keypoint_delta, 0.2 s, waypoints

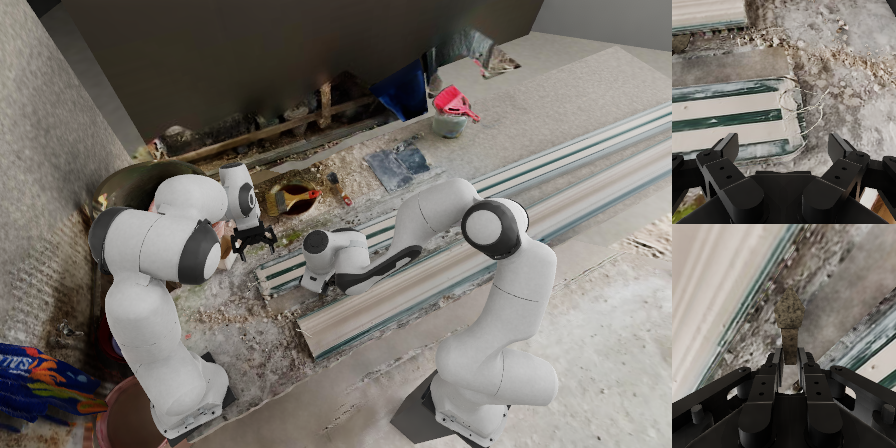R -23 1170 525, 8 99 10, -91 3 42, 14. L -256 1107 589, 13 90 -42, -95 0 -31, 85. Camera 1215, 0 84 54, 100 0 0

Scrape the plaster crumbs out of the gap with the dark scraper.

R499502500487500503512499491 L500500500501500500500500500
